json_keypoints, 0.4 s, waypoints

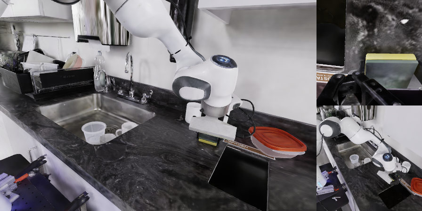R 599 -360 152, 37 5 -93, -14 99 0, 76. Camera 13 -471 497, 80 48 -36, 54 -84 7
{"arm": {"points": [554.6, -366.6, 263.0, 605.7, -407.9, 151.6, 592.6, -312.4, 151.9]}}

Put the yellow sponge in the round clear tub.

{"arm": {"points": [554.8, -367.1, 264.1, 601.7, -380.4, 152.7, 596.5, -341.2, 152.8]}}
